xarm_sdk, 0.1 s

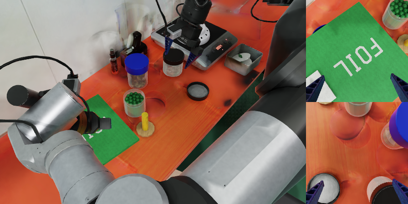R 405 -109 147, 10 41 -90, 98 -21 1, 103. L 439 321 183, 37 -44 -82, -77 -64 0, 103. Camera 42 528 772, 38 -51 -77, -80 -59 0
right.set_servo_cartesian([405.2, -108.8, 146.9, 179.4, -25.2, 77.9])
right.set_gripper_position(844)
left.set_servo_cartesian([439.0, 320.6, 182.6, -179.9, -35.0, -50.4])
left.set_gripper_position(847)

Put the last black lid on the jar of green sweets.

right.set_servo_cartesian([357.0, -135.0, 122.8, 179.8, -24.9, 83.2])
right.set_gripper_position(850)
left.set_servo_cartesian([438.9, 320.5, 182.5, -179.9, -35.0, -50.4])
left.set_gripper_position(850)
